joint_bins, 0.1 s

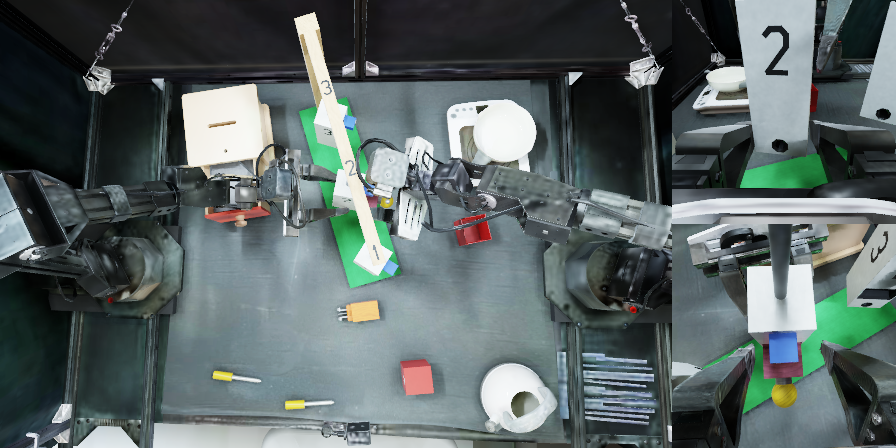R joints -21 -4 26 21 22 -25, 135 -16 188, 13 72 -68, 98 -19 -2, 56. L joints 31 9 49 38 -55 -19, 137 28 139, 0 -98 -17, -100 0 0, 43. Camera 3 2 851, 11 5 -99, 1 -100 -5

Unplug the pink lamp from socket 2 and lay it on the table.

128 129 129 128 127 129 220 128 128 128 128 128 128 126
